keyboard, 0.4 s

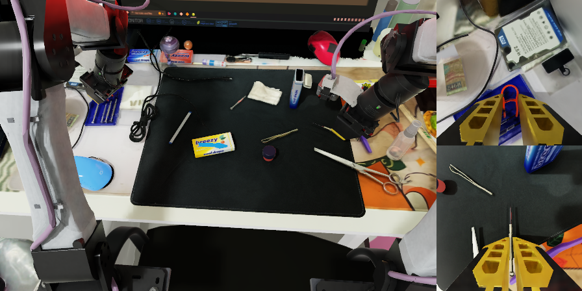R 232 521 405, -36 92 15, 55 8 83, 5. L -305 530 544, -45 86 22, 52 5 85, 22. Camera 544, -3 81 58, 100 4 0

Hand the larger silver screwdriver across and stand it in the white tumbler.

R> r2 x5 L> r2 x4
